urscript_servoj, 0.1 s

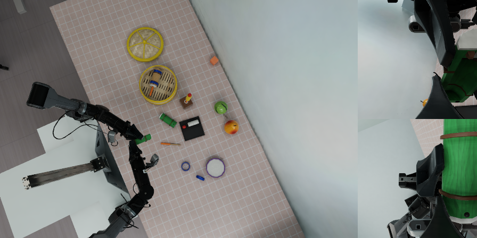R joints 22 79 -48 86 60 -1, 215 -4 256, 5 96 -28, -38 -24 -89, 38. L joints -37 79 -26 25 -52 48, 254 12 236, 54 -84 0, -37 -24 -90, 38. Camera 407 -88 1199, 5 11 -99, 91 -42 0
servoj([0.3847, 1.3863, -0.8295, 1.5012, 1.0466, -0.0186]) # right
rq_move(159) # right
servoj([-0.6525, 1.3815, -0.4553, 0.4368, -0.9031, 0.8370]) # left
rq_move(159) # left

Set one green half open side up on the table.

rq_move(177) # right
rq_move(175) # left
